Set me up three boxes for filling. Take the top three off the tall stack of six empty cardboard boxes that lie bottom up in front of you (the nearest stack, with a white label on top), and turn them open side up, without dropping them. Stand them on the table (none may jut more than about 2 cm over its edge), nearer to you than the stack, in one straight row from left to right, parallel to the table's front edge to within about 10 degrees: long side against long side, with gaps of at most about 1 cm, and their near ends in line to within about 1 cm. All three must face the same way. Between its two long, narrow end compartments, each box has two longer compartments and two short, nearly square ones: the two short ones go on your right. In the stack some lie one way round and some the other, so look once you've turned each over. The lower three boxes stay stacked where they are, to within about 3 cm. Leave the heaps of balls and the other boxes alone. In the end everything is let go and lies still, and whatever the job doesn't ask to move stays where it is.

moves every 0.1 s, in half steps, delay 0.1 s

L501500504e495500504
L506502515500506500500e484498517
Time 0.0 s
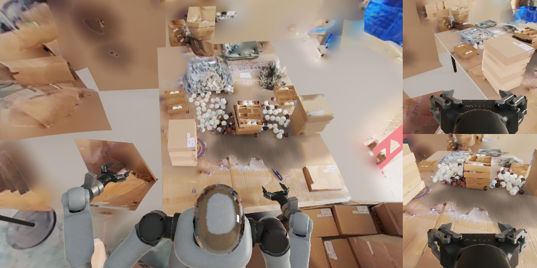C560 R601808347483556581598501520103e584772201 L399773362533559574591501459102e395741221

L517506528498514501500e465496537
L522510541497518503500e451494554
L528514554497522503500e444490571
L537516564497528503500e437484589
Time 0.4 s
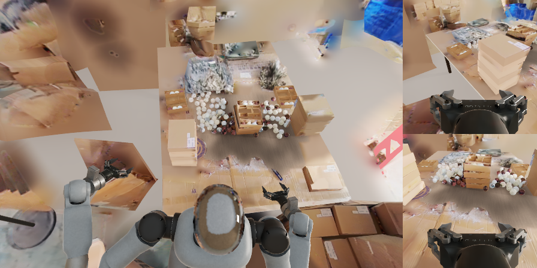C560 R601808347483556581598501520103e584772201 L405774370541561568585501447102e388739231

L543520569495532506500e435480606
L549522573493534510500e437474620
L553522576491536513500e444466635
L558522579491538513500e455460644
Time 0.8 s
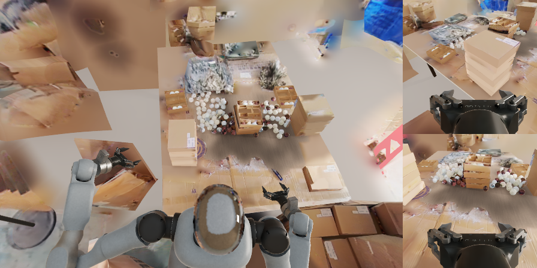C560 R601808347483556581598501520103e584772201 L416778384553567553568504427102e376734255

L560526576490536517500e468454649
L559526572492536521500e483446649
L559522568492536521500e498442649
L554522563490534524500e513442644
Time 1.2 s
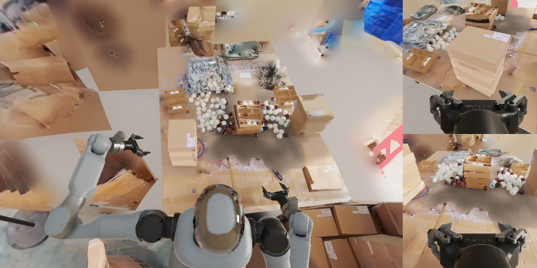C560 R601808347483556581598501520103e584772201 L429783399554577533545506411102e372723285

L551516562493532525500e525442636
L544510558495530526500e536438625
L535508550495528526500e543442610
L532506545497524524500e546448595
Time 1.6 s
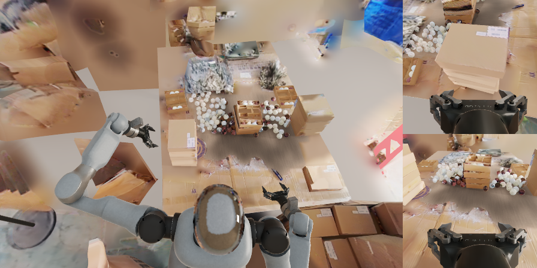C560 R601808347483556581598501520103e584772201 L440786410545588517521508403102e377712311

L526500540498518521500e545456576
L519500530499514519500e540464559
L513498523500512515500e531474543
L506500513498506509500e520484525
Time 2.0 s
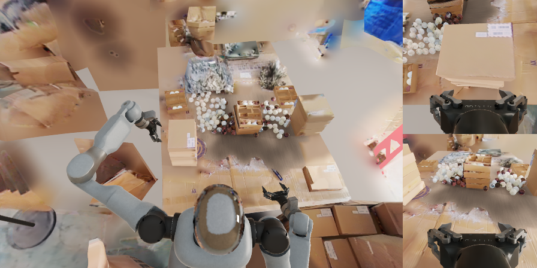C560 R601808347483556581598501520103e584772201 L445786416534593512508509401102e385704324

L502500508e509494510
hold
hold
hold
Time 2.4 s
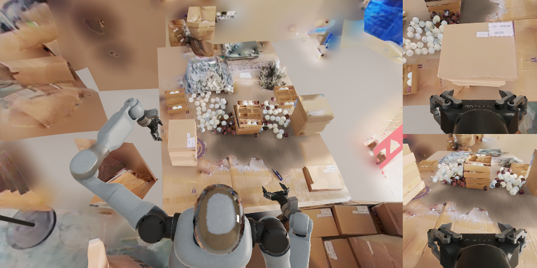C560 R601808347483556581598501520103e584773202 L446786417533594511507509401102e387703327

hold
R500500506e501504504
R500504521505498496500e505514511
R498506542510498493500e509528522
R494510564514496492500e513540538
R485506586520492490500e520552553
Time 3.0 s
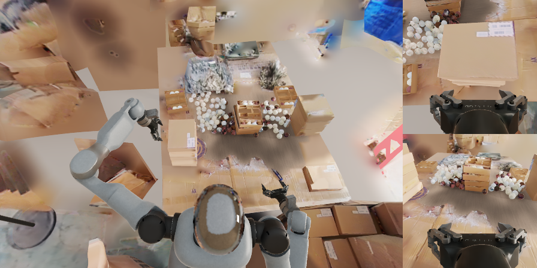C560 R600809355484552584598495521103e586778207 L446786417533594511507509401102e387703327

R476504605525490486500e523558566
R461498622528488481500e527562580
R441486634531484478500e531564593
R418472641537480477500e535560604
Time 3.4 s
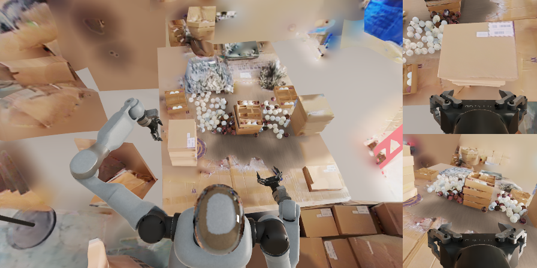C560 R593808379483536592593476527103e592789222 L446786417533594511507509401102e387703327

R400462642540476474500e536554617
R378452638541472469500e539546626
R358440629544468466500e541536634
R343430611548464463500e542524638
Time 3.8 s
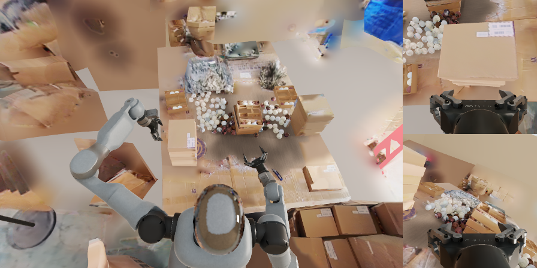C560 R570798407470511595579447531103e599798246 L446786417533594511507509401102e387703327

R332434587547462461500e542510638
R327440563547460461500e541498634
R328452538547458461500e538486631
R338472516543458460500e538474622
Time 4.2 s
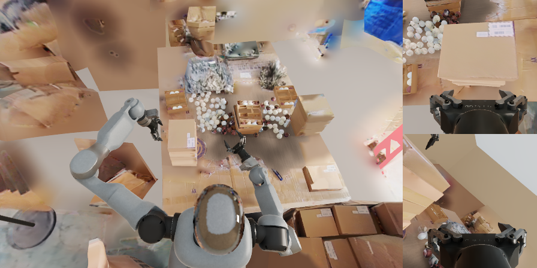C560 R531784420441489580547415523103e608798275 L446786417533594511507509401102e387703327

R356492498538458460500e536466615
R377508486534458461500e534460603
R403524481531462462500e531456591
R427534478525466466500e526456576
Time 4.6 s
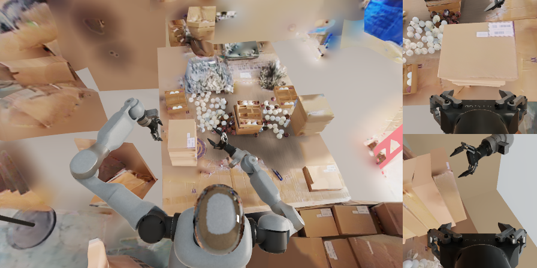C560 R507785416418491557517402509103e614791294 L446786417533594511507509401102e387703327

R448538478518472470500e522460562
R468538482516478475500e518466547
R482530487511482482500e512474534
R494520493505490490500e508484521
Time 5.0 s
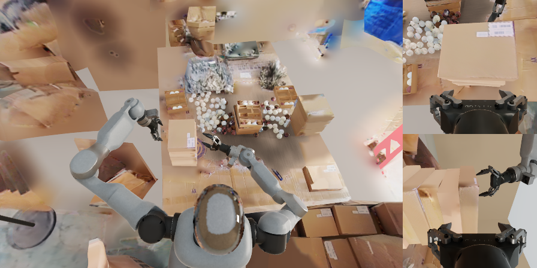C560 R500791413410499544501400501103e617786303 L446786417533594511507509401102e387703327

R500508500e504492507
R500504500
hold
hold
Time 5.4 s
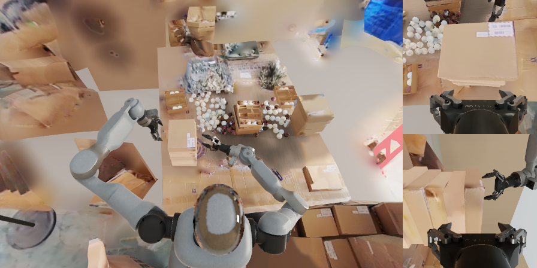C560 R500792413410500543500400500103e618784305 L446786417533594511507509401102e387703327

hold
R494502502499500498485 L502508499500500500460
R487504506499500498485 L506518500500500500460
R489502505500500500489 L509524502500500500460
R497502503e508488512 L510522499500502500461
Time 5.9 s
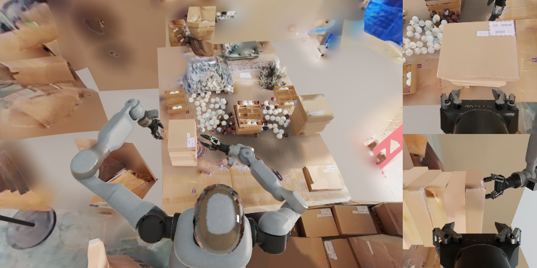C560 R499793413409501542499400500088e617784306 L446789418533594511508509401061e387704327

Re514482511 L508522500500502500473
L511522501500500500485
L511524501
L510524499
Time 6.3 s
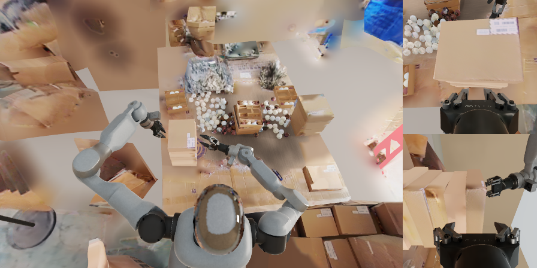C560 R499793413409501542499400500088e618782308 L448793418533594511508509401035e388704329

L512514499
Re511486509 L516506499
Re512484511 L519498501
L521494500
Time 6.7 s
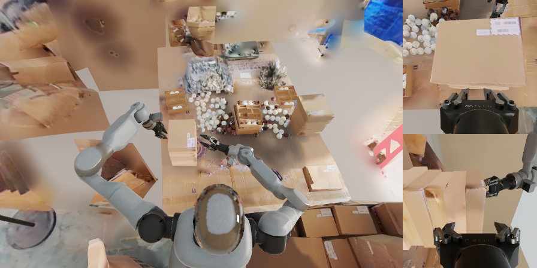C560 R499793413409501542499400500088e619781308 L451795418533594511508509401034e389705330

L523490502
L525490501
L525490501e510482505
L525492501e510482507
